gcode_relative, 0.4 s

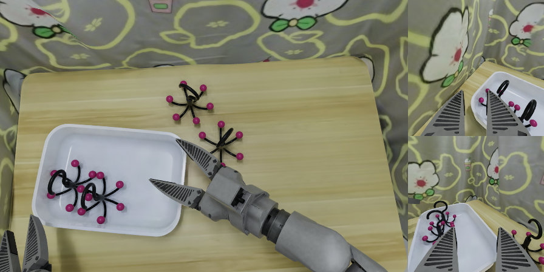R 454 53 164, 52 76 -39, 82 -57 -1, 90. L 333 359 154, 78 38 -51, 48 -87 9, 50. Camera 365 -17 777, 23 -1 -97, -5 -100 0

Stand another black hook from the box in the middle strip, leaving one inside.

T1 G91 G1 X-31.0 Y83.6 Z0.8 A-0.2 B-0.3 C8.8 S91.8
T2 G91 G1 X0.0 Y0.0 Z0.0 A0.0 B0.0 C0.0 S50.9
